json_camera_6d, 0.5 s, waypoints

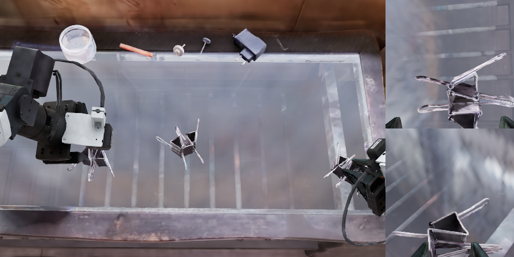R 317 80 868, -58 -35 73, 72 -64 27, 27. L -204 24 827, 36 25 90, -5 97 -25, 61. Camera 877, 1 -38 -92
{"right": {"position": [0.317, 0.080, 0.868], "rotation": [-0.371, -0.689, -0.623, 0.721, -0.636, 0.274], "gripper": 0.027}, "left": {"position": [-0.204, 0.024, 0.827], "rotation": [0.932, -0.047, -0.360, -0.050, 0.966, -0.253], "gripper": 0.061}}

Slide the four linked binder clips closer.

{"right": {"position": [0.317, 0.080, 0.868], "rotation": [-0.371, -0.689, -0.623, 0.721, -0.636, 0.274], "gripper": 0.012}, "left": {"position": [-0.203, 0.023, 0.826], "rotation": [0.929, -0.050, -0.367, -0.049, 0.966, -0.253], "gripper": 0.062}}
